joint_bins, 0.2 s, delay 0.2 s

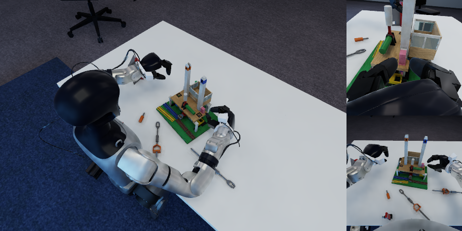R joints -28 -41 14 8 25 25 12, 372 -124 101, 8 96 -26, 100 -6 8, 19, tips -12 71 128, -12 97 125, -49 43 59. L joints -47 61 -54 -4 7 18 19, 396 138 127, 46 -36 -81, 73 -37 58, 14, tips 6 71 125, 7 92 131, 46 40 57. Camera -106 -358 794, 43 39 -81, 67 -74 0

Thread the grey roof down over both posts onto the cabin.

128 128 128 128 128 128 128 64 128 128 128 128 128 128 128 128 128 128 146 123 123 147 123 128 53 128 128 128 128 128 128 128 128 128
